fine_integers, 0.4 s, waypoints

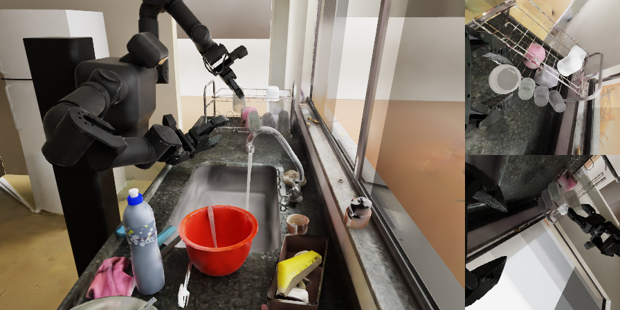R 371 -47 320, 69 71 12, 34 -47 82, 89. L 382 339 352, 37 51 -77, 50 -81 -29, 60. Camera 488 -1135 662, -9 92 -38, 100 9 0
37149,-4734,32015,12730,15486,22489,8883,38163,33924,35234,-25363,-5900,-7054,5963

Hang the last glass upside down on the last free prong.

37141,-4748,31993,12748,15489,22477,8834,38212,35857,29823,-25241,-5737,-7073,3283
